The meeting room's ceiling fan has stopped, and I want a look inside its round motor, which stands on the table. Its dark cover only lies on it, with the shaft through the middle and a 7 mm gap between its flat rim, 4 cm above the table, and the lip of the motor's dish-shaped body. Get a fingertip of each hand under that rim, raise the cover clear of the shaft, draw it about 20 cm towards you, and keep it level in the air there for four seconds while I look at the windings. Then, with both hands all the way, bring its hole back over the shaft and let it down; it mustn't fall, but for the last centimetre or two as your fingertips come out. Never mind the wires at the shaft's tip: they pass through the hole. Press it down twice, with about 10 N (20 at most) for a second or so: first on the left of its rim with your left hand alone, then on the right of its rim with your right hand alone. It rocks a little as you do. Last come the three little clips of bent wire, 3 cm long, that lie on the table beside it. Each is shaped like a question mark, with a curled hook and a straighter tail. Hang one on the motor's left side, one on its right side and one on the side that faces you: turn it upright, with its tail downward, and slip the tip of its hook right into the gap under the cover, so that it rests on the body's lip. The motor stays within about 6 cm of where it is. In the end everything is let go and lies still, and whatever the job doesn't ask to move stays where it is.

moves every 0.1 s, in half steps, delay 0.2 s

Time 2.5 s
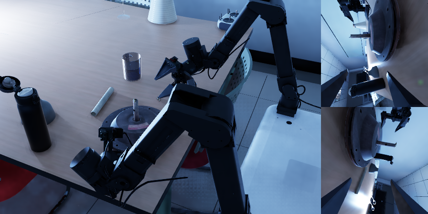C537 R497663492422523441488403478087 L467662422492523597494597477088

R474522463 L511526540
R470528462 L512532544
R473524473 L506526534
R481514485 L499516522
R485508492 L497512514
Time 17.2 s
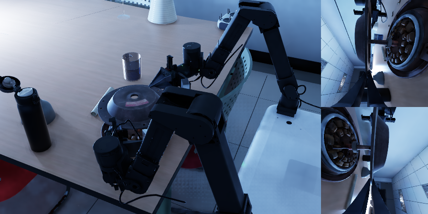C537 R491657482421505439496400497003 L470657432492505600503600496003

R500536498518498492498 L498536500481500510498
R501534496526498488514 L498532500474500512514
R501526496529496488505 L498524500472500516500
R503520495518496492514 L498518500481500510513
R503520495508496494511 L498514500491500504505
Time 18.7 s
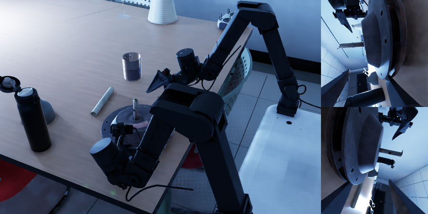C537 R490668480422522442489403477082 L472669435492522597493597477082

R507506506 L493502488
R511506513 L490502481
R516504520504492493494 L488500473492502498494
R516500528511492488494 L483498467484504500494
R513502524528488476476 L486498472463508508476
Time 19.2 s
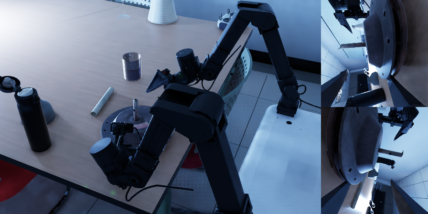C537 R490668480422523441489403476086 L472668434493523597493597477086

R510504517542484469479 L490498479450512513478
R517526508547486458468 L502514482438510510468
R522542501548488452478 L509526486435510507478
R521546499549488450471 L509528488435510507471
R520546501551488450481 L507528487434508509481
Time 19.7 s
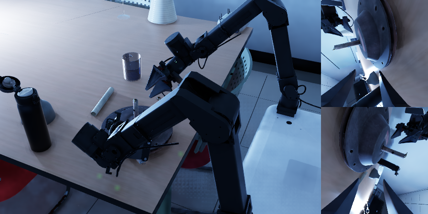C537 R489663484433549445480416449047 L469666432497550586479584450047

R524558502550492446479 L506538485431506506479
R526562502550494444488 L506542483429504504487
R526560502550494446483 L507544481429502506482
R528560504550494446488 L507542481429502506488
R531546509530498460500 L503530478452500501500
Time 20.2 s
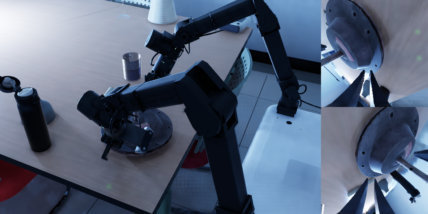C537 R487667481457584468466452419008 L470670434497585553464548420008

R534534512513502472500 L501518471476496498500
R527520517502504484500 L497508470488494497500
R520516513501502488500 L497506477491494496500
R520518511501502488500 L499504479493494496500
R520518511501502488500 L499506479493494496500
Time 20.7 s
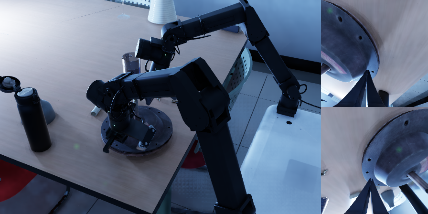C537 R489672480471594483463473411000 L471674435495595532460528413000

R515514508500502490500 L497504485495496497500
R509510504499502494500 L500502490
R504504501 L499502496
hold
hold
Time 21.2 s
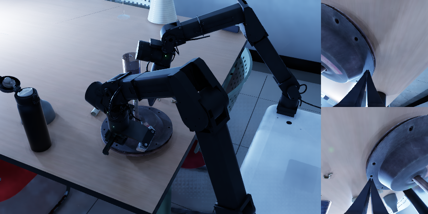C537 R491674481476596484461475411000 L471674432496596529462526411000

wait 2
L500512500
L500524500
L500532500
L500534500
L500532500
L500534500
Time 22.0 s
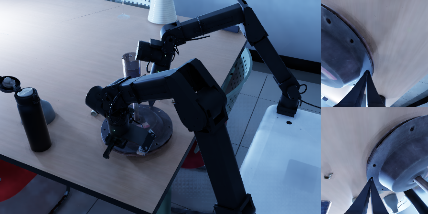C537 R491674482476596484461475411000 L471678432496596529462526411000

L500532498
L501530496
L503530495494500499500
L504530493494500499500
L503530495494500499500
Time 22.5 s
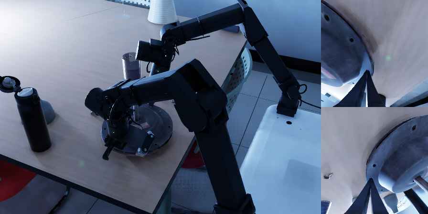C537 R491674481476596484461475411000 L470678433495594532462528412000

L503530495494500499500
L504530493494500499500
L504530493494500499500
L503530495494500499500
L503530495494500499500
L503530495492500498500
L504530493492500498500
L504530493494500499500
L506530493492500498500
L506524493492500498500
L506518491492500498500
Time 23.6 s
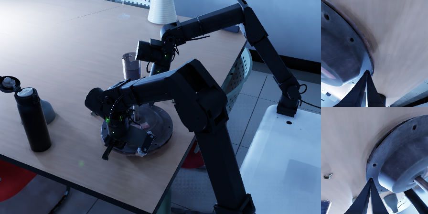C537 R491674481476596484461475411000 L470678433495594533462528412000

L506520491492500498500
L506522491492500498500
L506522491492500498500
L506522491492500498500
L506520491492500498500
L506522491493500496500
L506522491493500496500
L506520493494500499500
L506520491494500499500
L506522491494500499500
L506522493494500499500
L506522493495500497500
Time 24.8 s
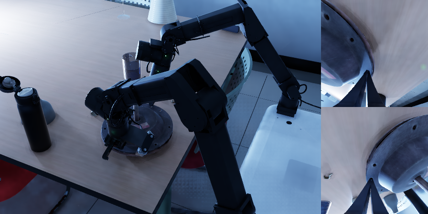C537 R491674481476596484461475411000 L470678433494595532462528412000

L506522491495500497500
L506520491495500497500
L506522493493500496500
L506522493493500496500
L506522491494500499500
L506520491
L506516493494500499500
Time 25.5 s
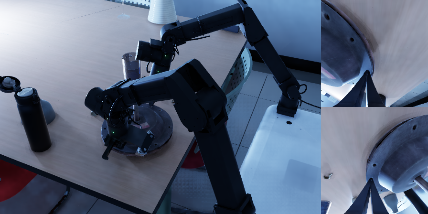C537 R491674481476596484461475411000 L470678433495595532463528412000

R500502500 L506512491495500497500
R500508500 L506502491495500497500
R500512500 L506492491495500497500
R500516500 L506476493494500499500
R500518500 L505460497
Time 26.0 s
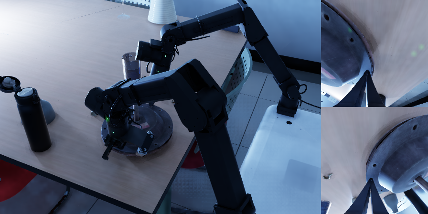C537 R491674481476596484461475411000 L470678432495595531463527411000

R500524500 L504470499
R498528500 L504484501
R498524501 L504494501
R500520502 L502496500
R501518502 L501494502
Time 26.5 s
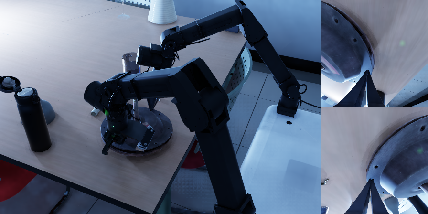C537 R491678481476596483461474412000 L470674432496596529463525410000

R503518503 L501494502
R503518505 L501496502
R503518505
R505518505
R505518503
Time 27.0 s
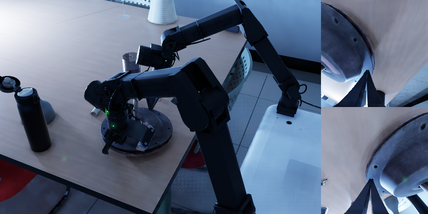C537 R490678481475595482461473412000 L470673432496596529463525411000

R503518503
R503518505
R505518505
R505518505
R503518503
R503518503
R503522505
R505526505
R503524505
R505524505
R505524503
R505524503
R505524503
R505524505
R505524505
R505524505
R505524503
R505524503
R505524505
R505524505
R505524503
R505524503
R505524505
R505524505
R505524505
R505516503
R505508503
R505498505
R505488505
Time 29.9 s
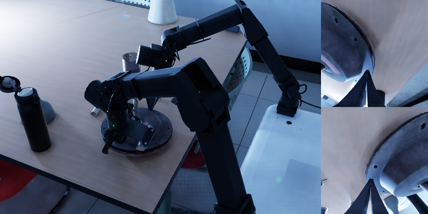C537 R490678481474595482461473412000 L470673432495596529463525411000

R507474504
R505466503
R524464512495528503514 L516492500498504500514
R541464520488556507506 L533484501498506500506
R553468529478584513500 L556476505496512501500
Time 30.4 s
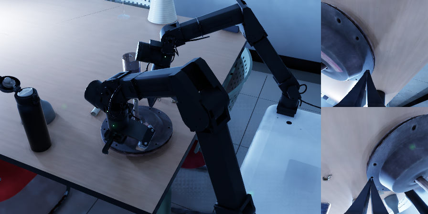C537 R492675482476596483458474413002 L471673432495596529463525411002

R553476535471602520500 L570474506495514503500
R557482538464608522505 L584476509493516503505
R553480537459608525506 L589476513493518503505
R553478537453608526506 L590486517493518503505
R555478538448606527500 L588492521493518504500
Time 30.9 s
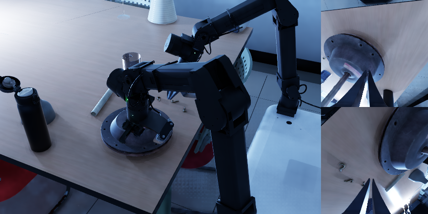C537 R509670489458590488417457465005 L486667434496596527452522415005

R557478538444602530500 L579506531493518504505
R557480538441600531500 L573516540492518506500
R557478538436596534505 L564522552494518507500
R559478538432592535505 L558526561494518507500
R559478538429588539505 L547522571496516507505
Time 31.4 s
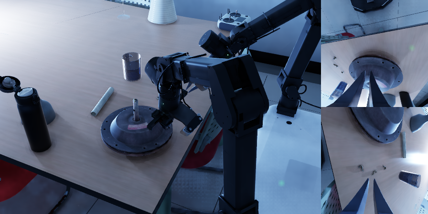C537 R526668497436577499434446552010 L506666442496597523437515424010

R561480539427586540500 L541518578496516507505
R563480539424582544500 L535518586496518507505
R563480539422578545500 L532518590496518507500
R563482537419570547505 L522522589494518507500
R563484537419566549505 L514526590494520507500
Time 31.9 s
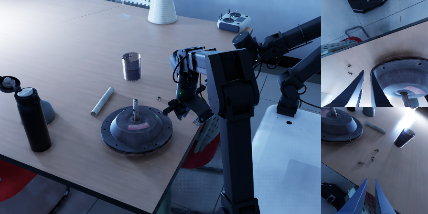C537 R543665504419557511501482598016 L518671461494597522425510435016

R549492526434548538500 L505534585494520509505
R535496518450532527500 L501538582494522509505
R517498508474516514500 L499538574494520509505
R503500503490506506500 L499536566492518506500
L497530549493516504500
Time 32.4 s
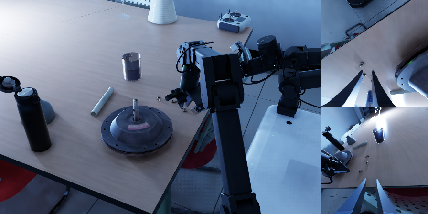C537 R555662511411539523538536585020 L520677484491597521416504446021

R498496501 L497528532493514504500
R498496501 L497518512495508503500
R498496501 L500510500496504501500
R498494501
R499494504 L500504498
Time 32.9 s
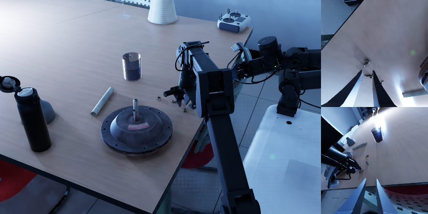C537 R555663511411540523539539584020 L520683495490598520411501454023

R500498502 L501506496
L500506498
L500504498
hold
hold
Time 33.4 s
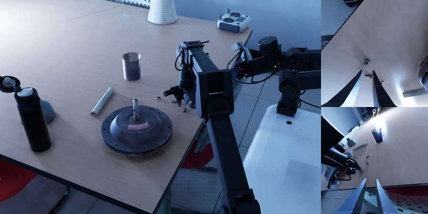C537 R555662511411538523538539584020 L520683494490598519411500454023

hold
L508514510501516502500
L518526521501530502500
L516530520502524500495
L510528511502512499495
L501518506
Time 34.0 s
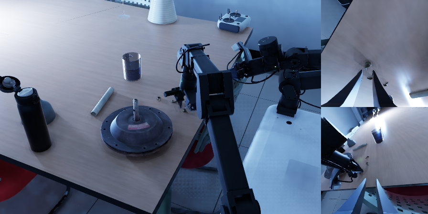C537 R555662511411538523539539584020 L521686496491598520407499464022

L499514506
L499514504
L500514502
L500514500
L500514500
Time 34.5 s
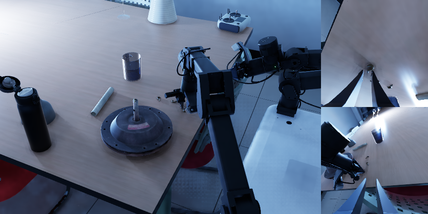C537 R555662511411538523539538584021 L522688497492597522406499467019

L500514500
L500514500
L498514500
L500514500
L501504496
L502494490
L502502490
L502508492
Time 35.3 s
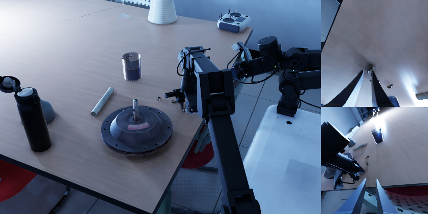C537 R555662511411538523539539584021 L522688497492597522406499467019

L501510496
L501514496
L501512496498500500482
L501512496496500499482
L496512493496498501494
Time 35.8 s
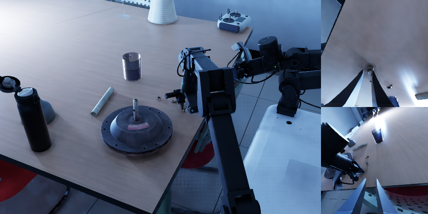C537 R555662511411538523539539584021 L523688497492597523405500467013

L496512493
L496512493
L494512492
L496510493
L496510493
L497512493
L497512493
L496494489
L498476483
L500472484509470488497
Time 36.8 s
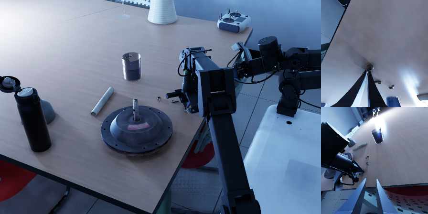C537 R555662511411538523539539584021 L523688497493597523405500468004

L500468492524442475497
L501460515540420462497
L502458525546410451497
L504462526544408443497
L506460528543408438497
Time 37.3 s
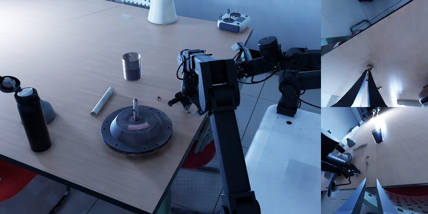C537 R555662511411538523539539584021 L523685492497595530424518437004

L506462528540414433497
L506462526541418430497
L506462526538424425497
L504460526537428422497
L504458526534434418497
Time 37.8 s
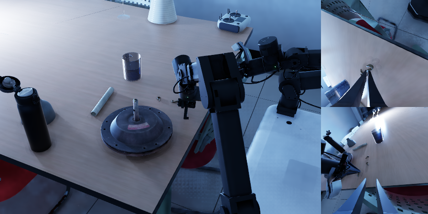C537 R555662511411538523539539584021 L524682494507583556497556417004

L505458524532438415497
R489500495500496500500 L507456524531446413497
R477502493500492500500 L507456522531450413497
R470500489500490500500 L505454522527458410497
R468498486500488502500 L506454520526464407497
